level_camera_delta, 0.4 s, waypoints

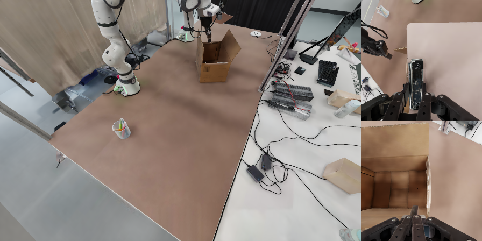R 198 497 1072, 30 95 5, 5 3 -100, 0. L 290 385 1293, -27 84 -46, -4 47 88, 26. Camera 854, -2 81 59, 100 2 0

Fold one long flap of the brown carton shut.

R424511518497501479500 L497505443495503505474
